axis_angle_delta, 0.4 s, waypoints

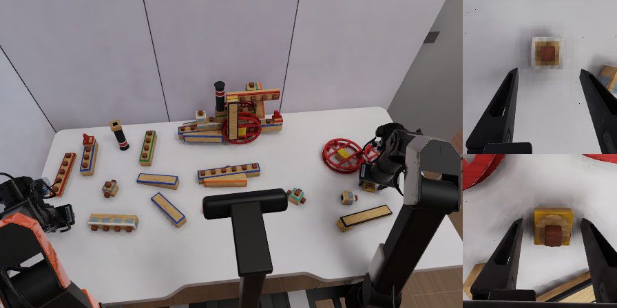R 302 -431 13, 17 -5 -98, -38 -93 -1, 51. L 268 452 56, 49 10 -87, 20 -98 0, 55. Camera -175 45 830, 62 -7 -78, -11 -99 0

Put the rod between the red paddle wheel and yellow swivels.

right position: -0.6 0.1 2.9; rotation: 0.79 0.21 -0.58 0.1; gripper: 5.2
left position: 0.0 0.0 0.0; rotation: 0.37 -0.84 -0.39 0.5; gripper: 5.4
